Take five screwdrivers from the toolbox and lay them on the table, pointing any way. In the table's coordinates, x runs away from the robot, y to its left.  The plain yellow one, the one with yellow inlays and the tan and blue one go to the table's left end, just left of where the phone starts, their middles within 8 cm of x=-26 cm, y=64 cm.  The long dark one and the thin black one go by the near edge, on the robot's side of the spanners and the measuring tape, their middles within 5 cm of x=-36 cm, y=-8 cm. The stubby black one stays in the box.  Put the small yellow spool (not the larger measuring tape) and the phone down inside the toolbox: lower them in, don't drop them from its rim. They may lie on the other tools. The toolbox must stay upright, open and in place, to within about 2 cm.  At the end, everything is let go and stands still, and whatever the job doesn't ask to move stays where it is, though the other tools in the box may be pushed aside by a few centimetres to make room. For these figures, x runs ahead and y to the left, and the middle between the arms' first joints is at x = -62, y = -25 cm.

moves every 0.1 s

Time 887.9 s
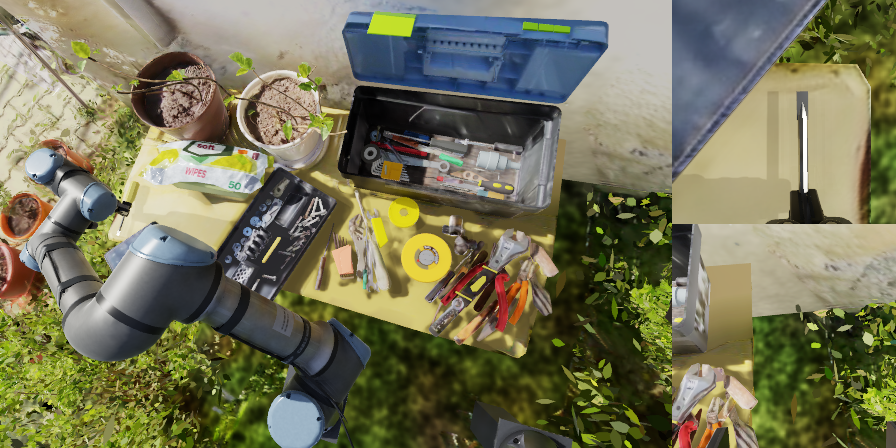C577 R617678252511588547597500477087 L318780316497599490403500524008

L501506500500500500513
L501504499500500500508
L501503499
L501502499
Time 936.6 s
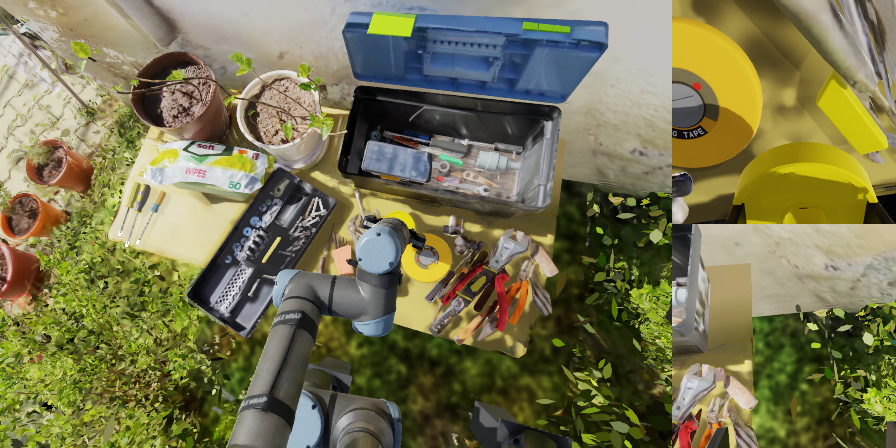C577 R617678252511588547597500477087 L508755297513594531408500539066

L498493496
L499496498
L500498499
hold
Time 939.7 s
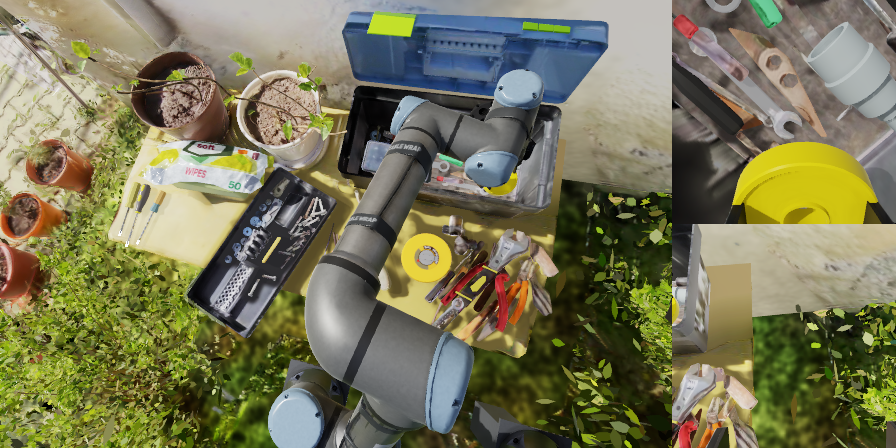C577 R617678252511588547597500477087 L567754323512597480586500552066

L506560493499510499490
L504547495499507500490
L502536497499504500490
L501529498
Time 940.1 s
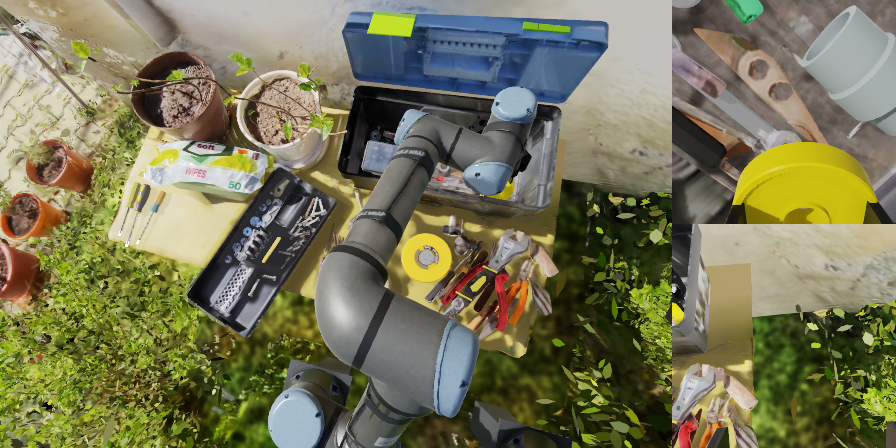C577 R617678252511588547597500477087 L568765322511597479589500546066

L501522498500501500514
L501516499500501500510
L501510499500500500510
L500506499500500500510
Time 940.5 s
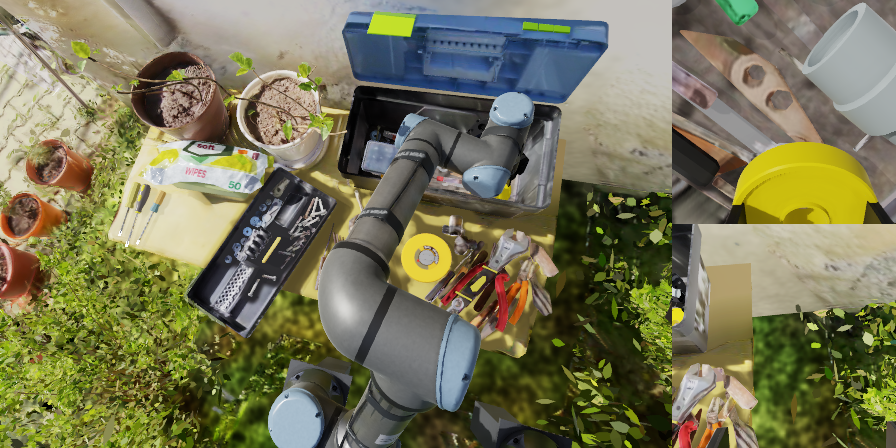C577 R617678252511588547597500477087 L569770322511597479589500545071

L500504499500500500510
L500503499
hold
hold
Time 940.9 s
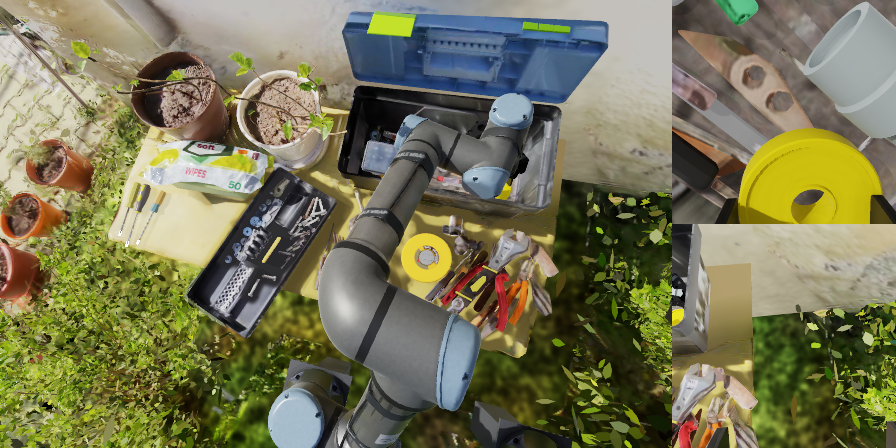C577 R617678252511588547597500477087 L568771322511597479589500545075

hold
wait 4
L500489500
L500479500
L496465505499497502460
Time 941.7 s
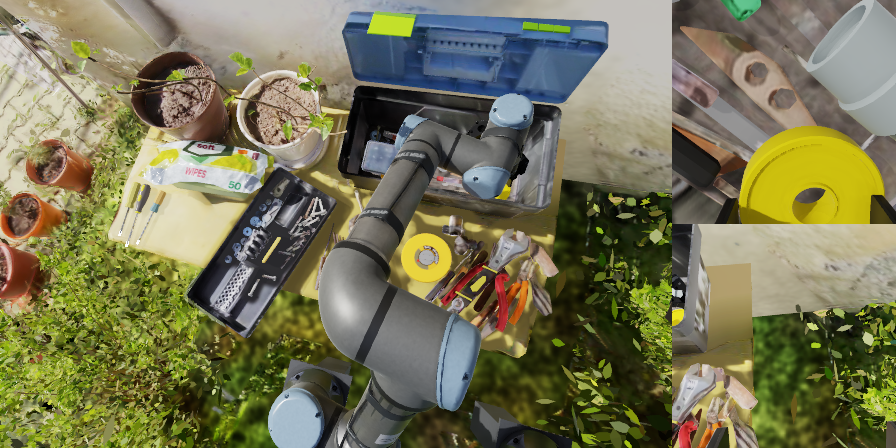C577 R617678252511588547597500477087 L568771321511597478589501545075

L493451510499493503460
L478450521498480509460
L464452530497467515490
L453464528496457520460
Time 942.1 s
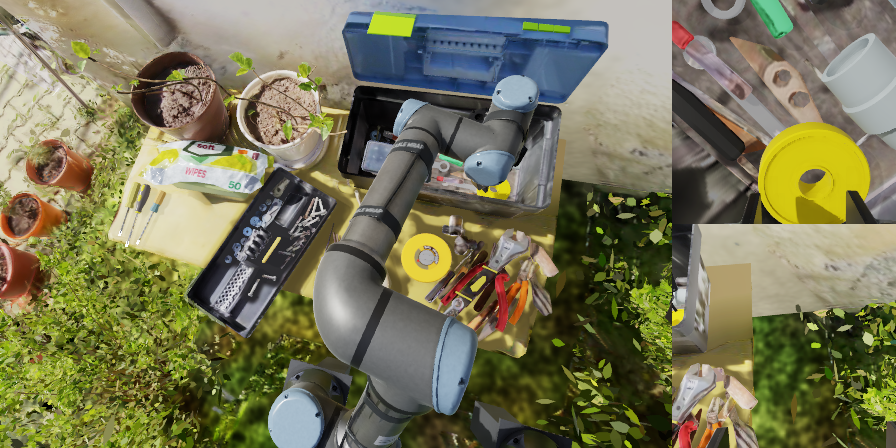C577 R617678252511588547597500477087 L566761324508597477584505554051

L446476523495451523475
L448488514495451523489
L450497507495453522491
L458503502495460518500
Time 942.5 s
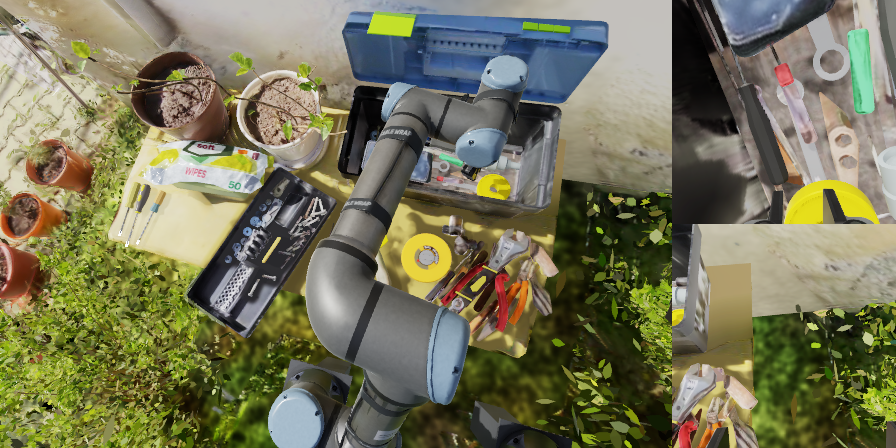C577 R617678252511588547597500477087 L552756329499597474550523584026

L464505499496466516500
L475504498497477511500
L483503498498485507500
L490502499499492504500
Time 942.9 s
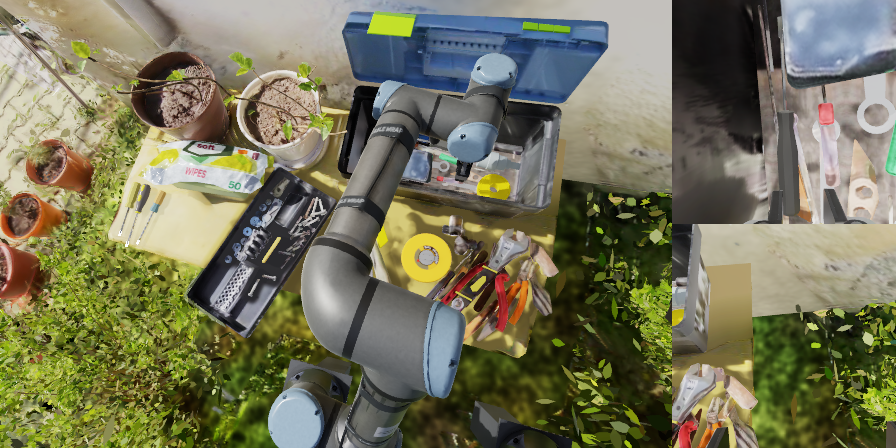C577 R617678252511588547597500477087 L546757329495596471529529591026

L494501500500496502500
L497500500
L498500500
hold
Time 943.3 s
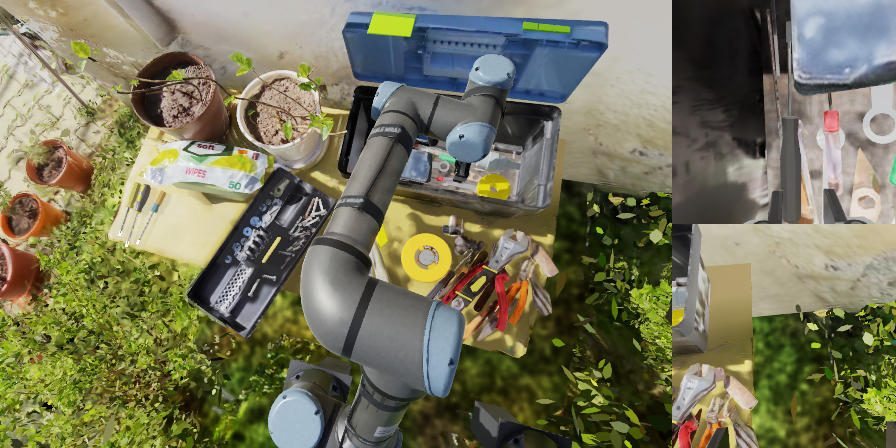C577 R617678252511588547597500477087 L545757328494595470525530592026

hold
L500498501
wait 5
L500510496497500500500
L499520491495500501500
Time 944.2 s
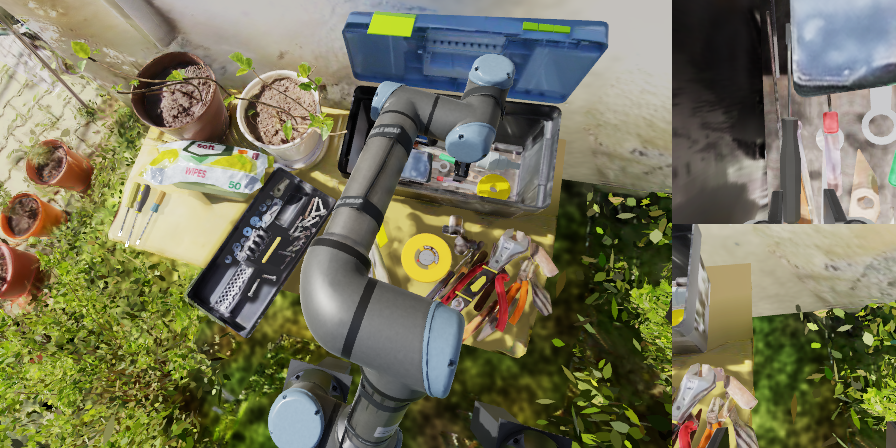C577 R617678252511588547597500477087 L545757329494595471525530592026

L498532486492501502500
L497541482490501503500
L496541482491501503500
L497537483493501502500
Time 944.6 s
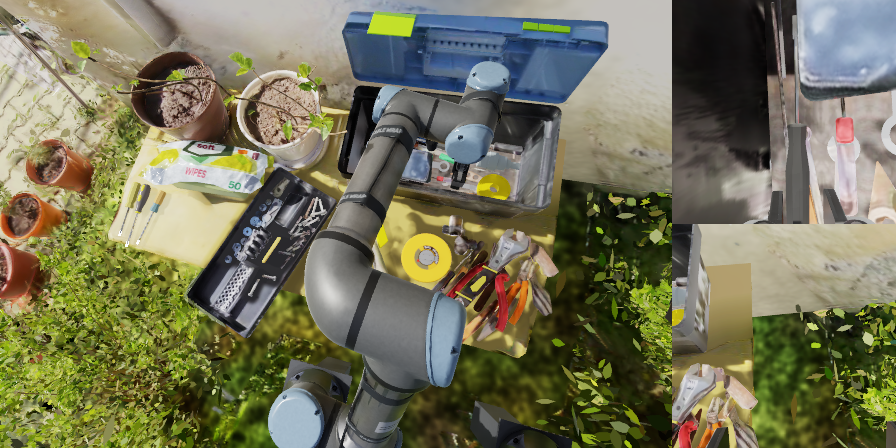C577 R617678252511588547597500477087 L544765326493593465525536590026

L498531486495501501500
L498527488
L499521491
L499516493
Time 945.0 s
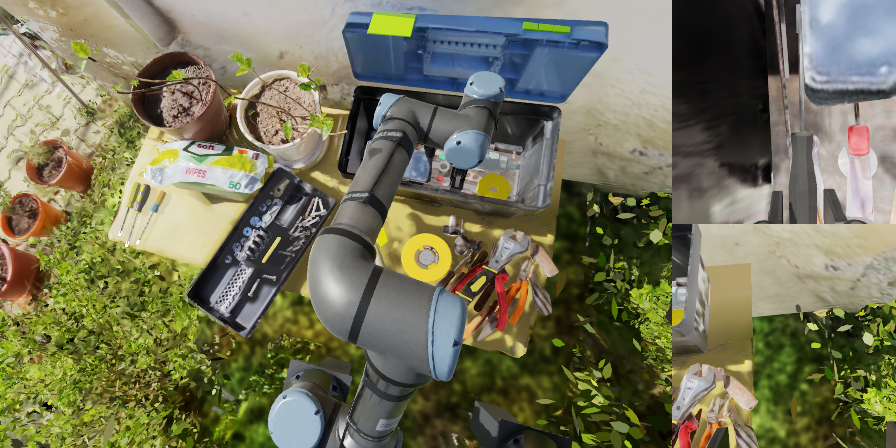C577 R617678252511588547597500477087 L543770323492592462525539589026

L499511494
L500508496
L500506497500500500473
L500505497500500500473
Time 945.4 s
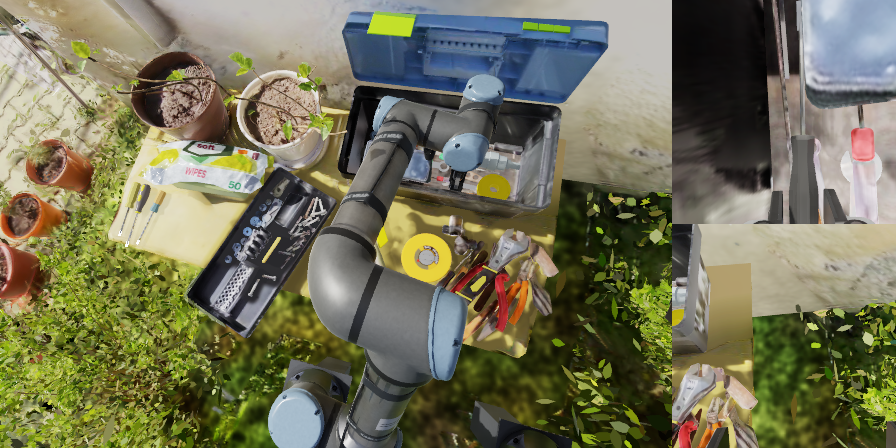C577 R617678252511588547597500477087 L543772322492592462525539589026

L500504497500500500473
L500503498
L500493499499500501481
L500485499499500501481
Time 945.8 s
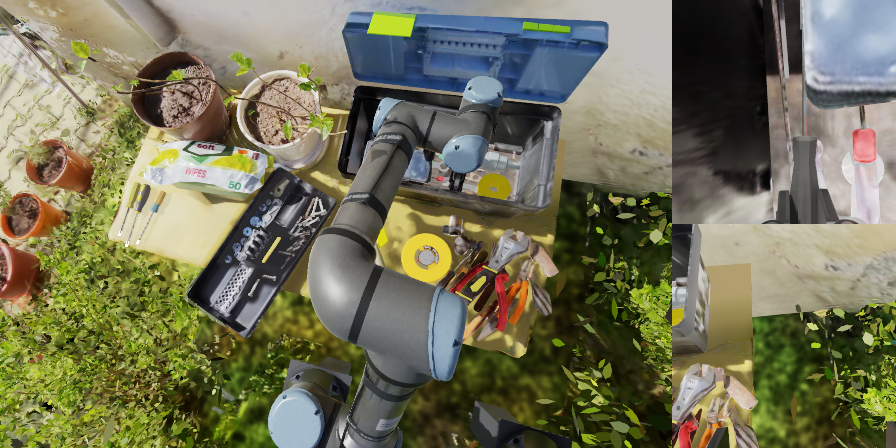C577 R617678252511588547597500477087 L543773322492592462525538589019

L500476499499500501481
L501469502
L502464509504499499490
L504462516507499498490
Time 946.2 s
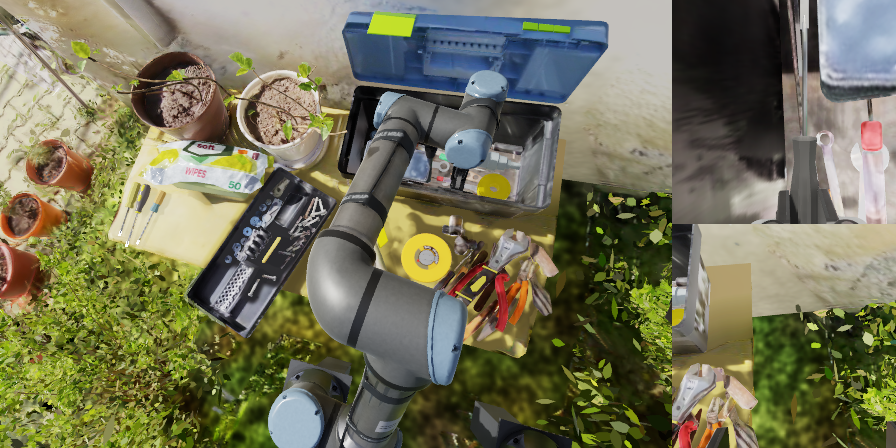C577 R617678252511588547597500477087 L543768322491592461525540588019

L505463522509499497490
L505465525510500497490
L504473521508500498490
L502481516506500499490
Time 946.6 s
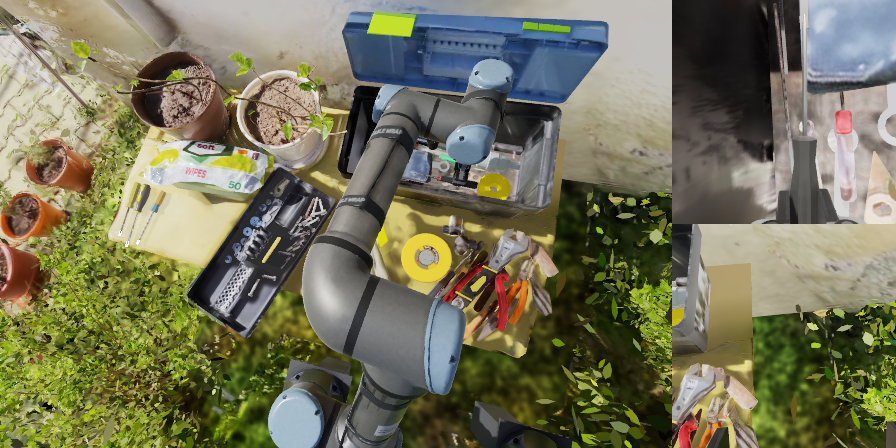C577 R617678252511588547597500477087 L545759327494595468526532591019

L501488510504500499490
L500492506
L500495504
L499496503
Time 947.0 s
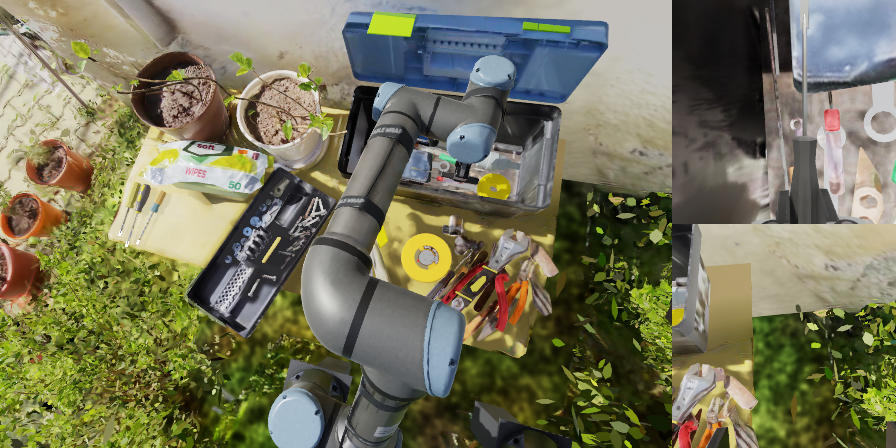C577 R617678252511588547597500477087 L545758328494595470526530592019

L499497502
L499498502
hold
hold
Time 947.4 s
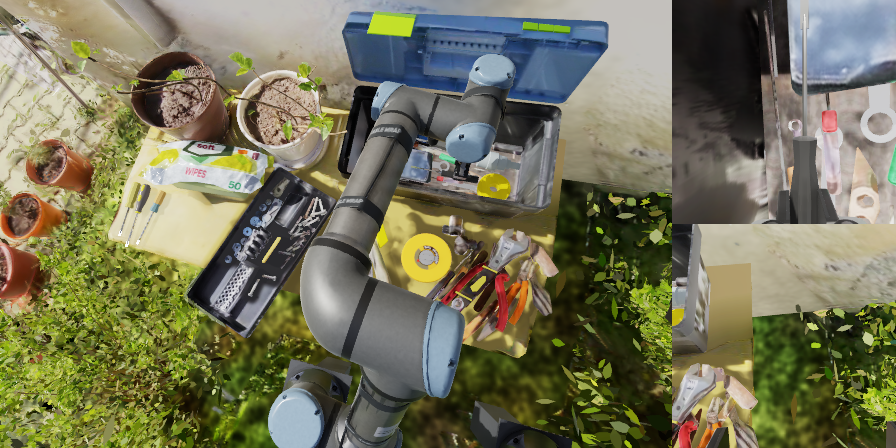C577 R617678252511588547597500477087 L545757329494596471526529592019

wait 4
L501489500501500500490
L501477501502500500490
L502455504505500499490
L502436506508500499490
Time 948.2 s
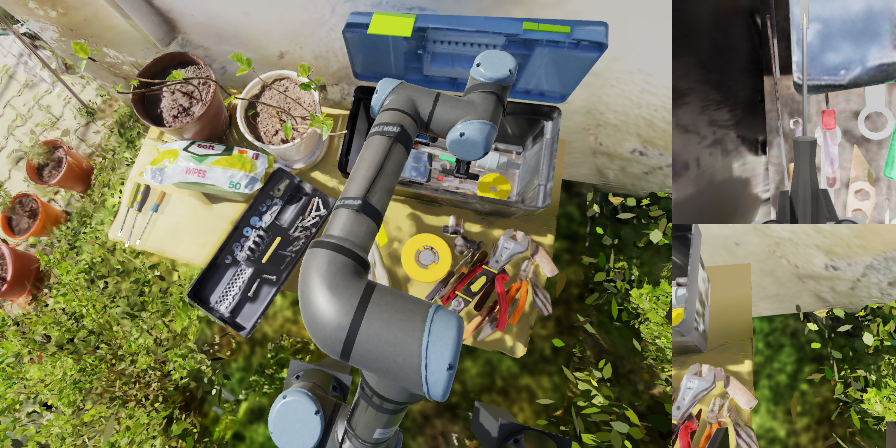C577 R617678252511588547597500477087 L545752329495596473526528592019

L500417503511500498490
L498403500514500497490
L487405479514499497490
L477411459514499497490
